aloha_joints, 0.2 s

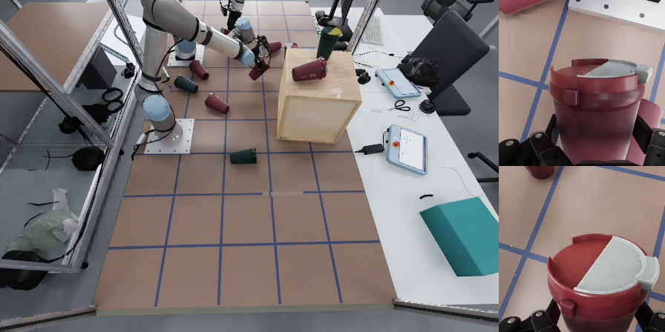R joints 123 -62 101 -149 -96 14, 526 89 107, 34 11 -94, 31 -95 0, 79. L joints -68 -83 -124 -82 91 185, 330 359 151, -31 -11 -94, -29 96 -2, 78. Camera 422 -1121 993, 2 48 -87, 100 -2 1
[-1.192, -1.447, -2.169, -1.433, 1.581, 3.227, 0.88, 2.141, -1.084, 1.758, -2.601, -1.675, 0.246, 0.89]

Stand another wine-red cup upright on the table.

[-0.961, -1.739, -1.820, -1.765, 1.493, 3.063, 0.43, 2.136, -0.873, 1.649, -3.103, -1.784, 0.225, 0.43]
